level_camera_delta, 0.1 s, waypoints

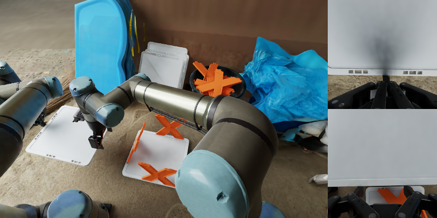R -258 679 430, 0 100 0, 23 0 97, 88. L -566 664 502, -1 100 0, -22 0 -98, 0. Camera 853, 0 74 67, 100 0 0

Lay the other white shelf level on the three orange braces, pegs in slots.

R490516500500500500501 L496517499500500499499
